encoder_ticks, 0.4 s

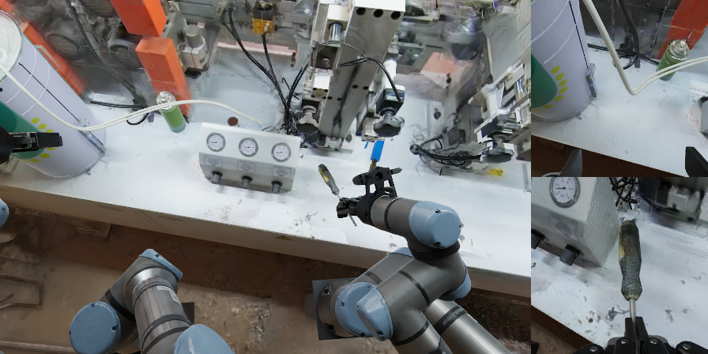R joints -61 -26 -150 -64 91 17, 264 -307 203, 42 25 -87, 24 -96 -16, 6. L joints -43 -53 -111 -86 69 41, 373 368 420, 47 -2 -88, 2 -100 4, 88. Camera 39 -81 994, 37 -2 -93, -7 -100 0
1354,1748,340,1315,3083,2244,6,1554,1440,785,1065,2834,2514,88

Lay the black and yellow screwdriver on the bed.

1083,1515,321,1539,3195,1978,0,1554,1440,785,1065,2834,2514,88
